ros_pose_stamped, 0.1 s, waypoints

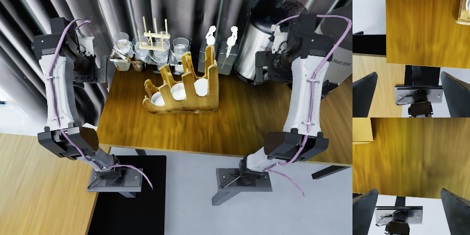R 274 -321 311, 50 -2 -87, 0 -100 2, 87. L 277 320 297, 45 -1 -89, 0 -100 1, 87. Camera -198 7 861, 50 1 -86, 0 -100 -1
right_pose: {position: {x: 0.2741, y: -0.3210, z: 0.3108}, orientation: {x: 0.966, y: 0.004, z: 0.258, w: 0.010}}
right_gripper: {position: 0.0870}
left_pose: {position: {x: 0.2773, y: 0.3203, z: 0.2974}, orientation: {x: 0.973, y: -0.001, z: 0.229, w: 0.005}}
left_gripper: {position: 0.0870}

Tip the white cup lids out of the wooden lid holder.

left_pose: {position: {x: 0.2974, y: 0.2904, z: 0.2974}, orientation: {x: 0.962, y: -0.049, z: 0.264, w: 0.051}}
